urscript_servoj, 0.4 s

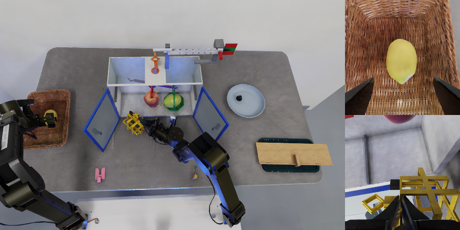R joints 36 131 54 79 -19 99, 399 64 92, 57 82 0, -16 11 -98, 2. L joints 30 103 76 -33 13 21, 403 487 105, 51 4 -86, 9 -100 1, 74. Camera 7 -18 1002, 42 -6 -91, -3 -100 5
servoj([0.6279, 2.2798, 0.9352, 1.3738, -0.3250, 1.7335]) # right
rq_move(248) # right
servoj([0.5258, 1.7910, 1.3268, -0.5725, 0.2275, 0.3712]) # left
rq_move(34) # left

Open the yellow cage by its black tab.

servoj([0.6297, 2.2878, 0.9428, 1.3913, -0.3465, 1.7735]) # right
rq_move(255) # right
